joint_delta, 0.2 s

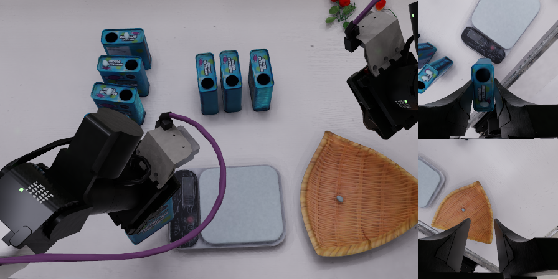R joints 14 87 82 -56 -11 -24, 328 -201 199, 40 30 -86, 65 -76 4, 43. L joints -37 64 56 -50 9 10, 192 137 165, 33 -44 -84, -77 -64 3, 35. Camera 1 13 855, 39 5 -92, 4 -100 -4

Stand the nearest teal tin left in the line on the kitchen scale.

R463483488424443398501 L379601581570264200489
